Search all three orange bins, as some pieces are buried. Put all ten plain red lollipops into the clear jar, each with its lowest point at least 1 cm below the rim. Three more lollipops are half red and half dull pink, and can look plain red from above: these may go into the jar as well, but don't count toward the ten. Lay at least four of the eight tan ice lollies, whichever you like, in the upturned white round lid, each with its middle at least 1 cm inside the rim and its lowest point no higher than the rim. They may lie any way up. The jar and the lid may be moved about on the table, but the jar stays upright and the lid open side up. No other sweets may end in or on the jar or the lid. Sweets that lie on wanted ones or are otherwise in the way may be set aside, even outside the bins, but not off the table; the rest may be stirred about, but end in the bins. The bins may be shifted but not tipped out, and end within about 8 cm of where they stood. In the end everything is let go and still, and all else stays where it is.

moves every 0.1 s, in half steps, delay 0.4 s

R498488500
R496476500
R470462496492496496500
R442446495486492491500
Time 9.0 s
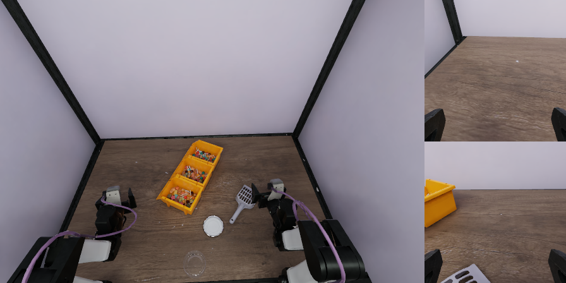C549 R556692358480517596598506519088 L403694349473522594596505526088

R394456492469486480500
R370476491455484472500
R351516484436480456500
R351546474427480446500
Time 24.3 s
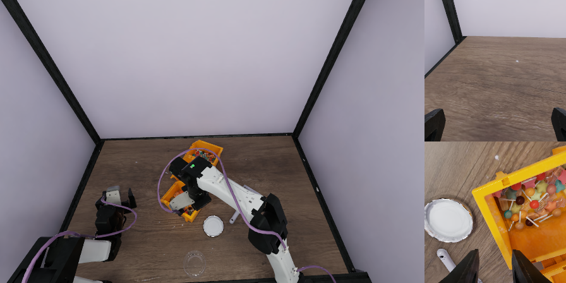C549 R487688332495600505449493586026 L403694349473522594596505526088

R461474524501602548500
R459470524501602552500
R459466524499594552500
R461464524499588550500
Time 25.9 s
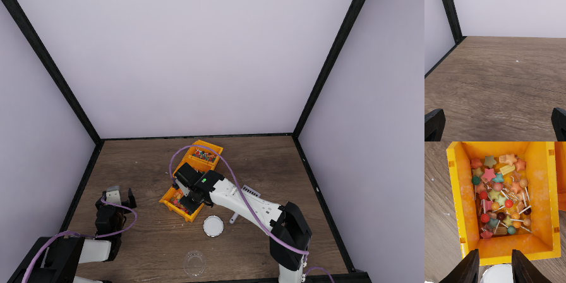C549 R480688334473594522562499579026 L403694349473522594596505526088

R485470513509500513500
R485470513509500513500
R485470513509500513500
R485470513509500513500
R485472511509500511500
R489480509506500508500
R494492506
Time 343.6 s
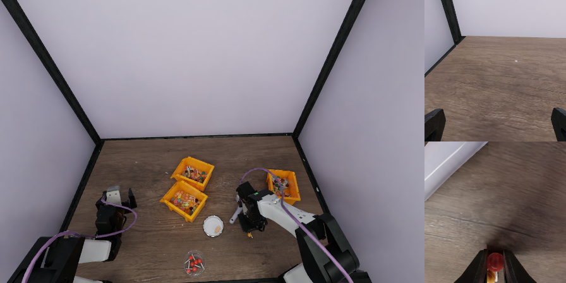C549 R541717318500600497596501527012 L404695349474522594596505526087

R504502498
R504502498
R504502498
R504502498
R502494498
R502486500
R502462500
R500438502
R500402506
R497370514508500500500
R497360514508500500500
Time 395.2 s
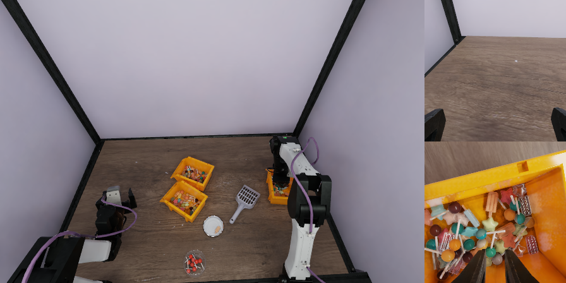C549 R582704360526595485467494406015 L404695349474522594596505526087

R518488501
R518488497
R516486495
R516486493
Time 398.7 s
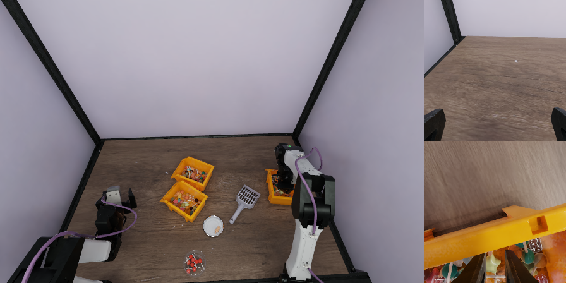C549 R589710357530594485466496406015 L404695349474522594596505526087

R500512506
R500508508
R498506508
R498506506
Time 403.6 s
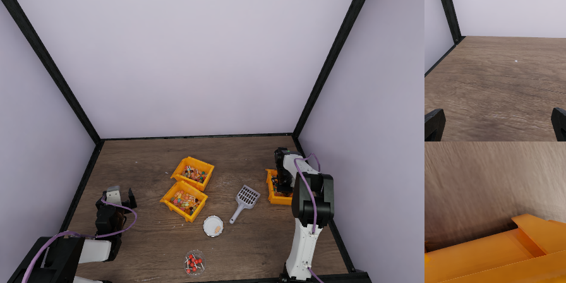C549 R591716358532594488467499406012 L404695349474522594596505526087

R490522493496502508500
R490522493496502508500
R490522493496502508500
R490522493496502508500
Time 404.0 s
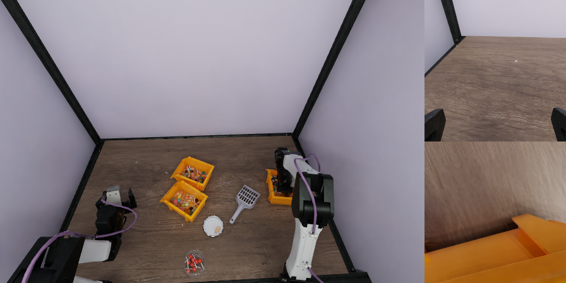C549 R591716358532594488467499406012 L404695349474522594596505526087

R490522493496502508500
R490522493496502508500
R492514496496500506500
R494506496498500504500
R492484498
R492464500500500500500
R484432499
R478402503
R471372510
R463354512506502500500
R462358504506502500500
R464370494
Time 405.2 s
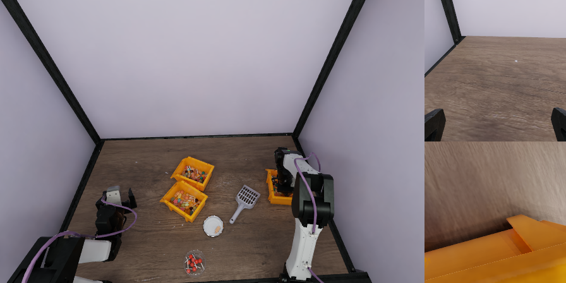C549 R590713357532594485467496406012 L404695349474522594596505526087

R465402478500500502500
R465426472498496504500
R442448459495480512500
R421456452497464518500
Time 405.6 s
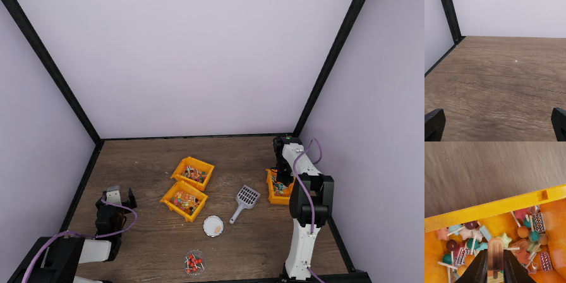C549 R586697362532594489469500405012 L404695349474522594596505526087

R387458438497440526500
R364462428494422532500
R353466434498412536500
R351474438498408538500
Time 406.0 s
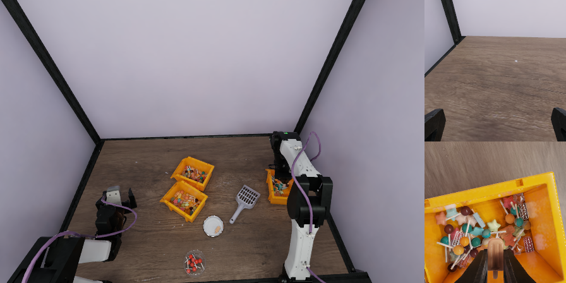C549 R580693359531594486474494403012 L404695349474522594596505526087

R355480440500406538500
R357480440502404538500
R359480442506402536500
R359478442508402534500
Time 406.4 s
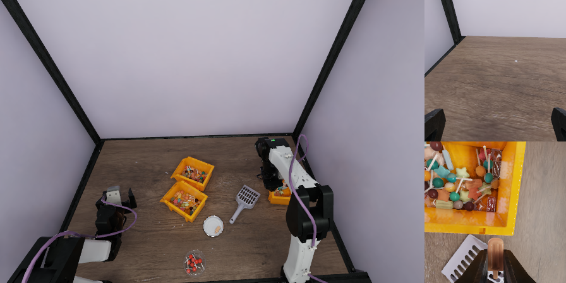C549 R560691347522597491514487402012 L404695349474522594596505526087

R361482444510404533500
R363484446510408531500
R367494445511426527500
R367500447511442525500
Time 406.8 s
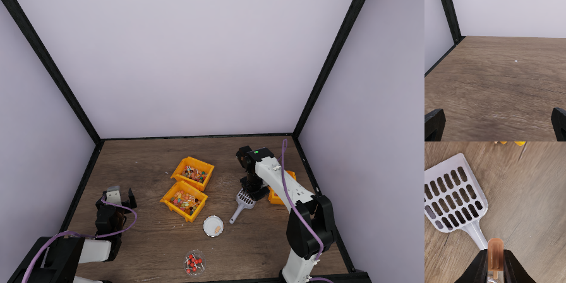C549 R539691337511599496559490420012 L404695349474522594596505526087

R375506449509466519500
R382508453509482517500
R408508467505496512500
R429510476503504510500
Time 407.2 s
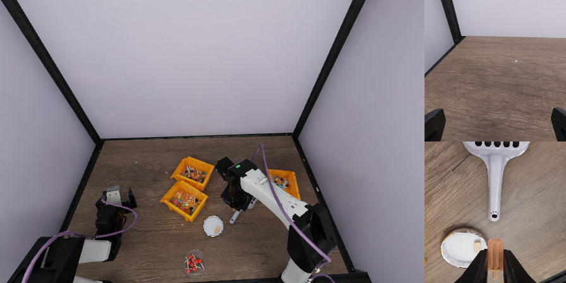C549 R520693327503600499587497451012 L404695349474522594596505526087

R458502492502508508500
R474492501503508510500
R482486503503508510500
R484486503504506508500
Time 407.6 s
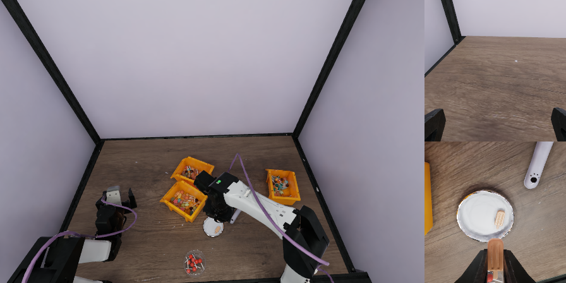C549 R506696319500600501593500462012 L404695349474522594596505526087

R486486503502506508500
R486486501502504508500
R486486501502504508500
R486486501502504508500
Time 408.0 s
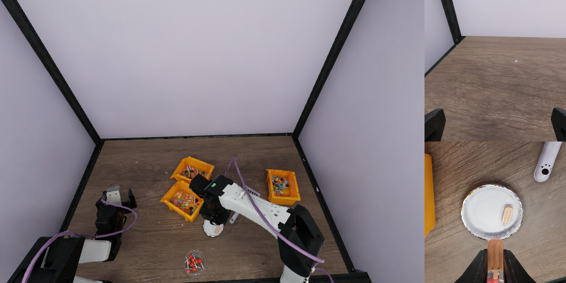C549 R504696319499600501592501460012 L404695349474522594596505526087

R486486501502504508500
R486486501502504508500
R486486501502504508500
R488486501502502508500
R488486503504502506500
R490486503504500506500
R492486504
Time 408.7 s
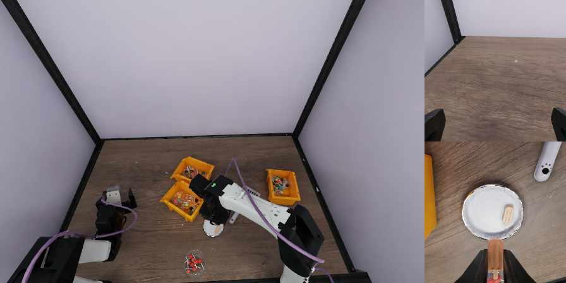C549 R504696319499600501591501459012 L404695349474522594596505526087

R492486504
R494486502
R494486502
R494486502
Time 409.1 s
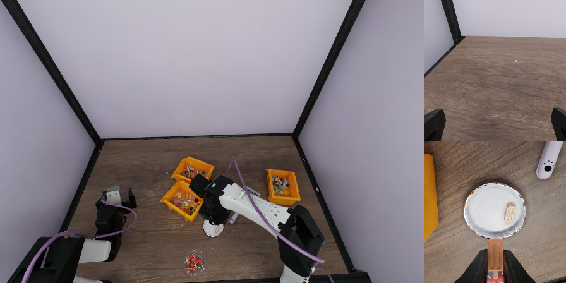C549 R504696319498600501591502458012 L404695349474522594596505526087

R494486502
R494486502
R494486502
R494486502
R494488502
R496490502
R498492502
R498494502
R498494502
R494496506
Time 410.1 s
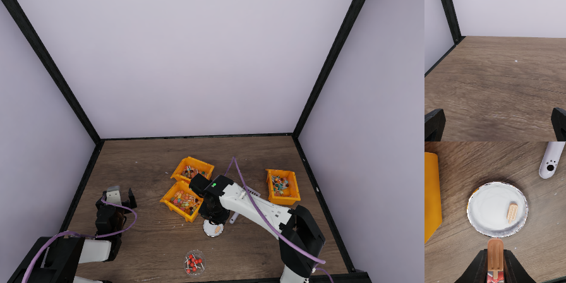C549 R503696319497600502591504458012 L404695349474522594596505526087

R487500511
R479514517
R471530522
R475564519
R481588513
R492602508
R500612500496500496500
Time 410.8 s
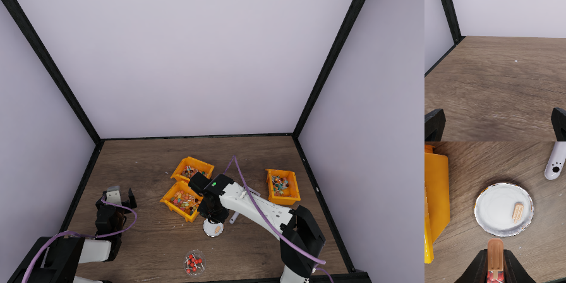C549 R501695321494600504591507458012 L404695349474522594596505526087

R504602496496500496500
R502584498
R502558498
R502538498
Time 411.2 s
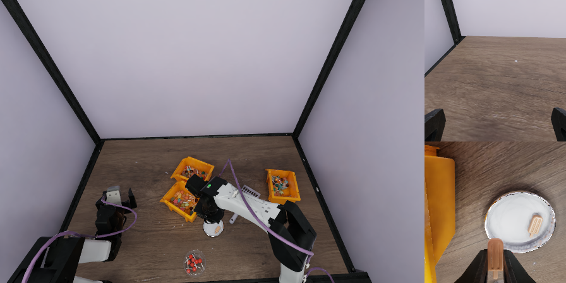C549 R498705323494600504591507459012 L404695349474522594596505526087

R506532494496500494514
R513532491494500492509
R515532489492500492506
R515530489494502492500
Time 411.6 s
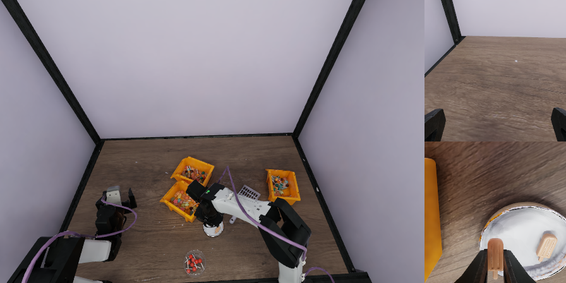C549 R497712324493600505591509459012 L404695349474522594596505526087

R515530489494502492500
R515530489494502492500
R515530489494500492500
R515530489494500492500
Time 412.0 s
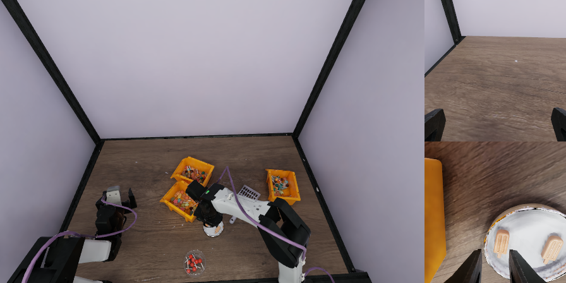C549 R497712324493600505591509459022 L404695349474522594596505526087

R517530489494500492500
R517530489492500492500
R517530489492500492500
R517530489492500492500
R517530489492500492500
R517530489492500492500
R517528489494500492500
R515520491496500494500
R508510496
R502502500
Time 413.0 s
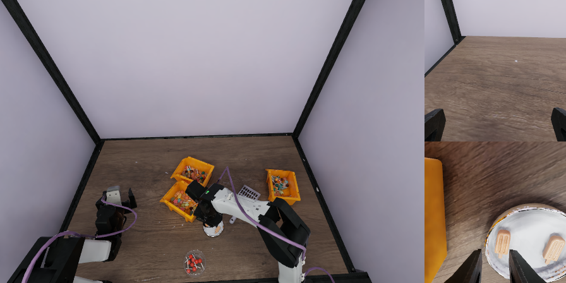C549 R497713324493600504591508458022 L404695349474522594596505526087

R502502502
R502488500
R502476502
R502440502
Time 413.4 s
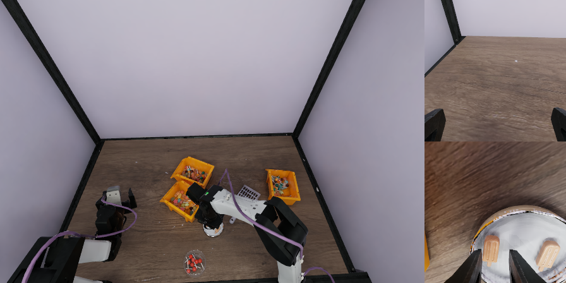C549 R498715322495600502591505458022 L404695349474522594596505526087

R502406502
R498370506
R500348504
R518360501502498500500
R536384498500496498500
R576426506496488496495
R607452520496482494495
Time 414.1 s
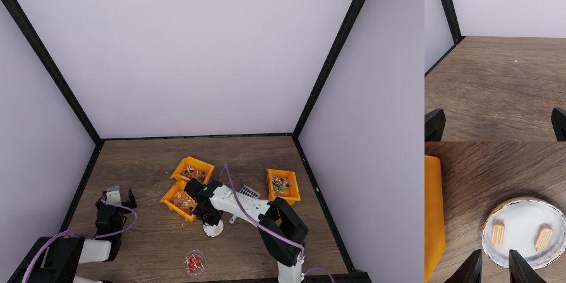C549 R496704324495600503591506458022 L404695349474522594596505526087

R642466542498474496494
R664476547498466498494
R674484546498460498494
R670486547498456498500
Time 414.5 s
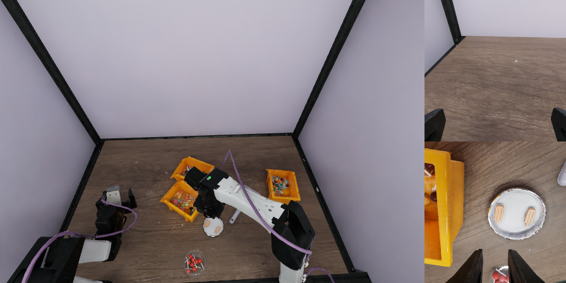C549 R502692326495600502591505459017 L404695349474522594596505526087

R666486547498454500500
R662486547498452500500
R662488547496450500500
R660488549496448500500
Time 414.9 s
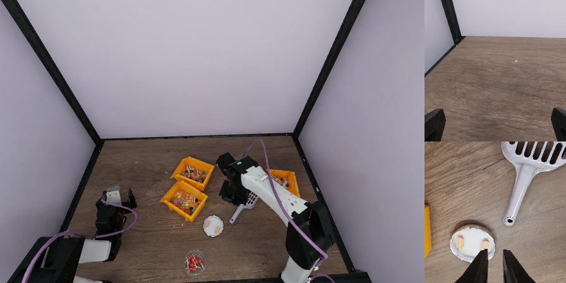C549 R525691335496600500593504465011 L404695349474522594596505526087

R653490556498444500500
R651490556498442502500
R630488545498446502500
R608488538498450500500
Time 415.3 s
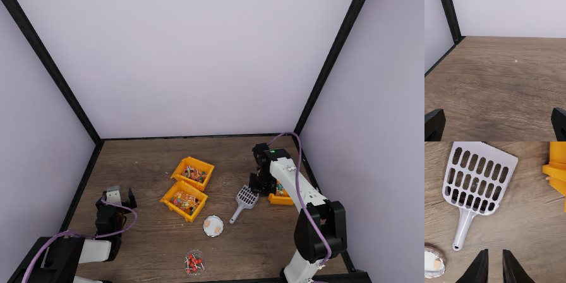C549 R555691345497600498598503479011 L404695349474522594596505526087

R565500520498460500500
R536510506498470500500
R514530497498480500500
R508548496500486500500
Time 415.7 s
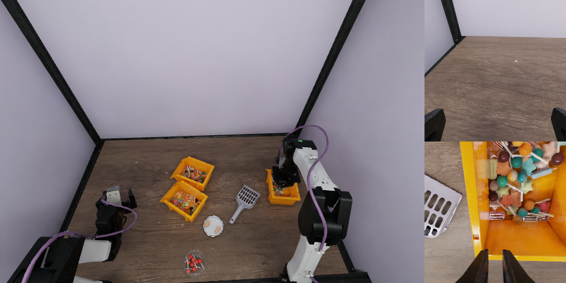C549 R578692354496600496600504497011 L404695349474522594596505526087

R506566494500492498500
R508570500
R508554508506496498500
R509538513506496498500
